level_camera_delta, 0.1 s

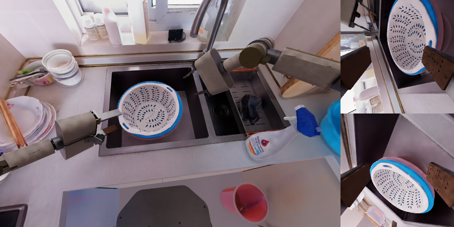R 120 497 411, -47 85 24, 54 49 -68, 84. L -175 474 218, 63 47 62, -34 88 -33, 75. Camera 761, 4 88 47, 100 -5 0

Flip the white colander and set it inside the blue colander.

done
